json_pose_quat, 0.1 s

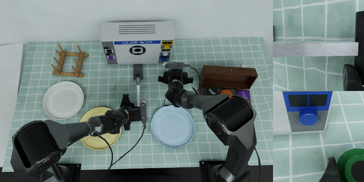R 426 -164 46, 77 -16 -62, -12 -99 10, 50. L 263 32 33, 48 -23 -85, -87 -1 -49, 18. Camera 3 -5 858, 38 2 -92, 0 -100 -2
{"right": {"position": [0.426, -0.164, 0.046], "rotation": [0.071, 0.899, -0.034, 0.431], "gripper": 0.050}, "left": {"position": [0.263, 0.032, 0.033], "rotation": [0.099, -0.661, 0.698, -0.257], "gripper": 0.018}}

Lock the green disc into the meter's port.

{"right": {"position": [0.431, -0.145, 0.066], "rotation": [0.096, 0.874, 0.067, 0.472], "gripper": 0.008}, "left": {"position": [0.261, 0.031, 0.031], "rotation": [0.094, -0.663, 0.698, -0.255], "gripper": 0.000}}
